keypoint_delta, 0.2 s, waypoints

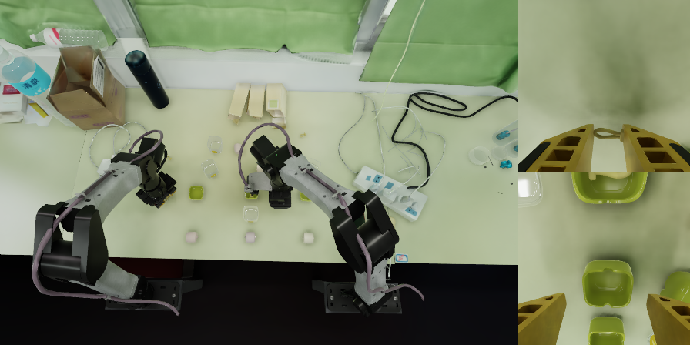R 56 858 231, 4 100 -3, 1 3 100, 66. L -304 877 217, -1 100 -8, 63 6 78, 22. Camera 903, -1 95 32, 100 1 0

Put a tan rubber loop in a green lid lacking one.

R500456502489505512489496512 L501470506496499510509504527
